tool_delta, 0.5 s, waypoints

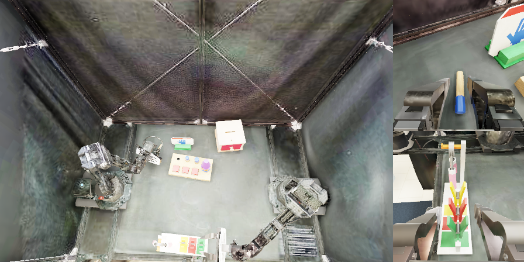R 14 1087 -19, -86 51 9, 10 0 99, 46. L -241 1205 489, 38 54 75, 88 3 -47, 25. Camera 1239, -1 90 44, 100 1 0

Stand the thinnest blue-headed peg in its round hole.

R500500500 L481501510499502499499
